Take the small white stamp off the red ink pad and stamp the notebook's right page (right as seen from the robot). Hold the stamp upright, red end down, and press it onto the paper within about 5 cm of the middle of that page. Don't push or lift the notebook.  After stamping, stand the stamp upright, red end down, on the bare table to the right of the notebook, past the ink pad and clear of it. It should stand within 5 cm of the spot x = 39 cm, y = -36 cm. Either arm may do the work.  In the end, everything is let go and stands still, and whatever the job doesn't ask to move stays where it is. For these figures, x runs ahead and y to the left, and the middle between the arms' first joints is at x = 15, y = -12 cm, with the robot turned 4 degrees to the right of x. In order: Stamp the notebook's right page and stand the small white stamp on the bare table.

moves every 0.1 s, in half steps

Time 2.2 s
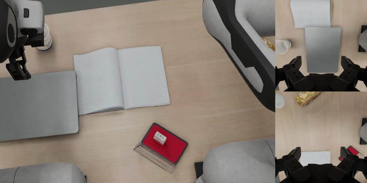C571 R560692352501600499510499401085e571608235 L434695337501600497511497401085e448608222

R488518486497492508500
R476536474492484513500
R461558457488476522500
R450574445485472528500
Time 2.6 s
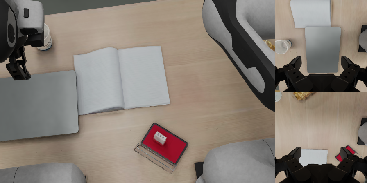C571 R557696349497600495518496402085e573608235 L434695337501600497511497401085e448608222

R453568452486476526500
R451568451488476526500
R449568451487474528500
R454560458488476526500
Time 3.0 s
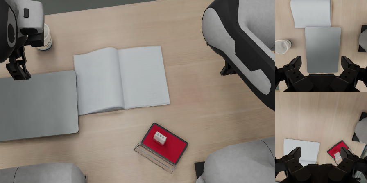C571 R551705342486598487531492405085e577608236 L434695337501600497511497401085e448608222

R453566456488476526500
R451570455485474528500
R456566460486478524500
R454572458484476526500
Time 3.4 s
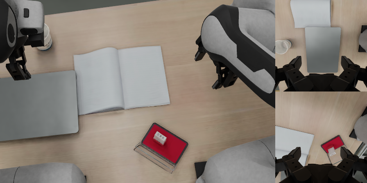C571 R546713335477595479544491411085e581608239 L434695337501600497511497401085e448608222

R452574458484474526500
R456566462486478524500
R454570458484476524500
R453574456484474526500
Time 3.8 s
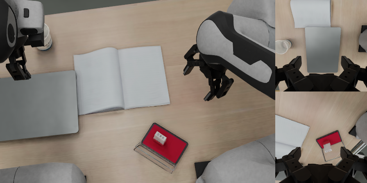C571 R540721329469590470556491418085e583605246 L434695337501600497511497401085e448608222

R458566461484478522500
R459572457484476524500
R459576455482474523500
R464568460484478522500
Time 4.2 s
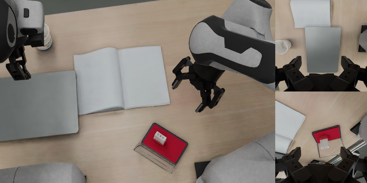C571 R533729322463584460567494426085e582602257 L434695337501600497511497401085e448608222

R464572458485478520500
R468568460485478518500
R470564463485480518500
R478554472488484512500
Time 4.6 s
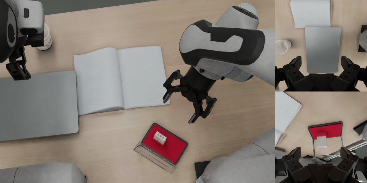C571 R528737315460577450575497434085e578600269 L434695337501600497511497401085e448608222

R483548479490486511500
R484540485492488509500
R486534489492490509500
R487532492493492507500
